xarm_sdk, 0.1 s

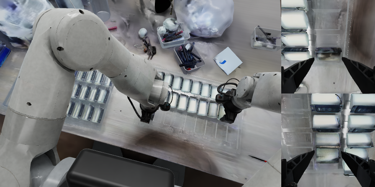R 396 -341 47, 0 0 -100, 100 -4 0, 79. L 315 5 48, 0 0 -100, -100 4 0, 79. Camera 89 -17 815, 36 9 -93, 24 -97 0
right.set_servo_cartesian([396.2, -340.9, 46.7, -179.9, 0.0, 87.5])
right.set_gripper_position(841)
left.set_servo_cartesian([314.5, 4.5, 47.6, 179.9, 0.1, -92.0])
left.set_gripper_position(848)

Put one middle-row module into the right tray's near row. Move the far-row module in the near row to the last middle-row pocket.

right.set_servo_cartesian([396.4, -339.4, 72.9, -180.0, 0.0, 87.5])
right.set_gripper_position(850)
left.set_servo_cartesian([314.3, 5.5, 73.7, 180.0, -0.1, -92.1])
left.set_gripper_position(850)
